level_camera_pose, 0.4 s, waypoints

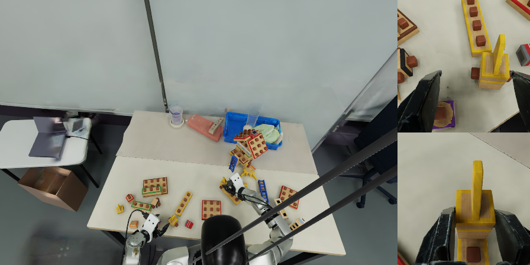R 170 949 476, -54 55 64, 77 2 64, 31. L -133 929 287, 49 52 70, 81 1 -58, 56. Camera 1016, 2 75 66, 100 -3 0
R542737369446555564577502564031 L467732322549552570581501442056

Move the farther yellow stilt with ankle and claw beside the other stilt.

R542737369446555564577502564000 L469735317554551567578500437055
